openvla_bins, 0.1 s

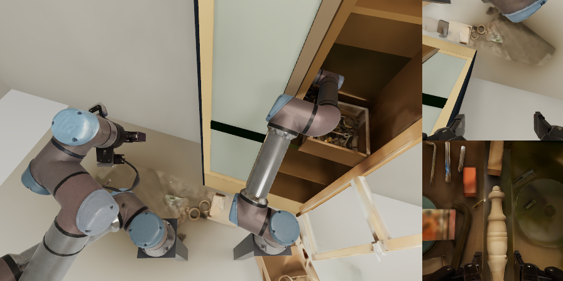R 445 -224 1347, -19 66 73, -93 -35 8, 44. L -287 -6 751, -2 7 100, -100 0 -2, 87. Camera 1062, 1 -52 -86

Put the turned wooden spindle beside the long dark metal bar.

128 127 127 128 128 128 127 128 128 128 128 128 128 254
